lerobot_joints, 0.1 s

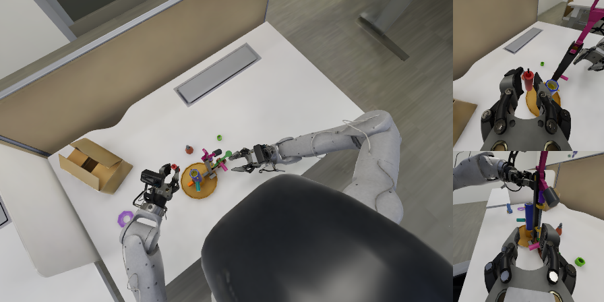R joints -24 -26 -26 -95 -44 -11 -56, 342 -127 168, 39 92 9, 92 -39 0, 42. L joints 80 -64 -74 -109 57 -32 -25, 445 62 230, 56 -79 -24, -82 -57 -1, 19. Camera 189 17 1007, 24 -18 -95, -61 -79 0
{"right_j1.pos": -23.8, "right_j2.pos": -25.6, "right_j3.pos": -25.8, "right_j4.pos": -95.1, "right_j5.pos": -44.0, "right_j6.pos": -11.5, "right_j7.pos": -56.0, "right_grip.pos": 35, "left_j1.pos": 79.8, "left_j2.pos": -64.0, "left_j3.pos": -73.8, "left_j4.pos": -109.4, "left_j5.pos": 57.5, "left_j6.pos": -31.8, "left_j7.pos": -25.5, "left_grip.pos": 16}

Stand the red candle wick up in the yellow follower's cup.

{"right_j1.pos": -24.1, "right_j2.pos": -25.8, "right_j3.pos": -25.8, "right_j4.pos": -95.1, "right_j5.pos": -43.8, "right_j6.pos": -11.1, "right_j7.pos": -56.0, "right_grip.pos": 36, "left_j1.pos": 80.4, "left_j2.pos": -63.9, "left_j3.pos": -72.7, "left_j4.pos": -113.2, "left_j5.pos": 56.6, "left_j6.pos": -31.1, "left_j7.pos": -28.3, "left_grip.pos": 1}
